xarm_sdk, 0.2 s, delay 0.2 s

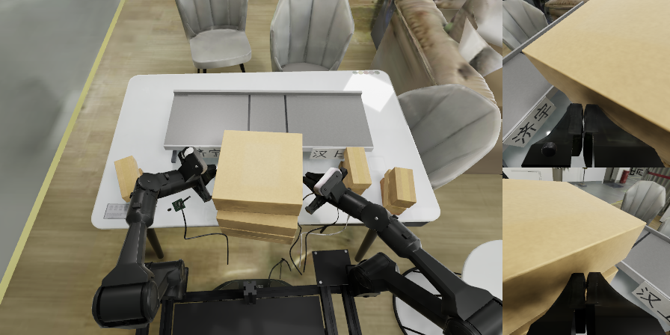R 233 -117 242, 69 60 -40, 70 -69 19, 0. L 269 163 234, 55 -64 -54, -83 -52 -22, 0. Camera -136 49 954, 50 0 -87, -1 -100 -1
right.set_servo_cartesian([232.8, -116.6, 242.3, 155.2, -63.6, 68.1])
right.set_gripper_position(0)
left.set_servo_cartesian([269.3, 162.5, 234.4, -157.5, -54.3, -76.6])
left.set_gripper_position(0)

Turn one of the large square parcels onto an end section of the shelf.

right.set_servo_cartesian([252.2, -108.2, 330.9, 171.8, -68.7, 56.3])
right.set_gripper_position(2)
left.set_servo_cartesian([265.1, 143.3, 320.6, -183.2, -65.1, -48.8])
